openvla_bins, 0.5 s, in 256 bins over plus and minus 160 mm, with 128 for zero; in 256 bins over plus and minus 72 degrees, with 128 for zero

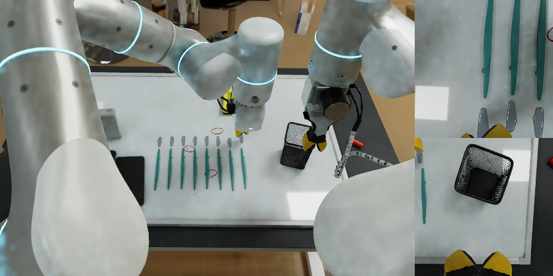R 251 29 838, -1 65 76, 100 -1 2, 16. L 104 -7 1054, -1 64 77, -100 1 -2, 7. Camera 836, 1 -64 -77

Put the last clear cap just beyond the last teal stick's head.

128 128 128 128 128 128 31 128 132 133 128 128 128 0
